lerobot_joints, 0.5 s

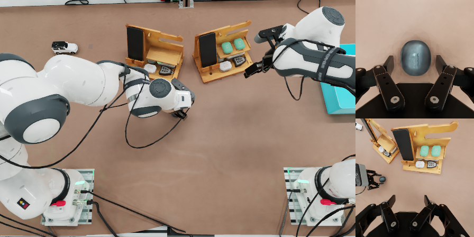R joints 3 -13 25 -145 31 142 -19, 416 -258 217, 8 32 -95, 41 -87 -26, 88. L joints -39 27 -12 -130 27 165 -33, 332 59 19, 12 -12 -99, -68 -73 0, 72. Camera -48 26 1045, 32 2 -95, -1 -100 -3
{"right_j1.pos": 2.6, "right_j2.pos": -12.7, "right_j3.pos": 25.3, "right_j4.pos": -144.8, "right_j5.pos": 30.8, "right_j6.pos": 142.0, "right_j7.pos": -19.5, "right_grip.pos": 100, "left_j1.pos": -38.7, "left_j2.pos": 27.3, "left_j3.pos": -12.3, "left_j4.pos": -129.7, "left_j5.pos": 27.4, "left_j6.pos": 165.2, "left_j7.pos": -33.1, "left_grip.pos": 82}

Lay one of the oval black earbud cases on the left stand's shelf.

{"right_j1.pos": 2.6, "right_j2.pos": -12.7, "right_j3.pos": 25.3, "right_j4.pos": -144.8, "right_j5.pos": 30.8, "right_j6.pos": 142.0, "right_j7.pos": -19.5, "right_grip.pos": 100, "left_j1.pos": -38.9, "left_j2.pos": 27.7, "left_j3.pos": -12.0, "left_j4.pos": -129.5, "left_j5.pos": 27.4, "left_j6.pos": 165.3, "left_j7.pos": -32.2, "left_grip.pos": 19}
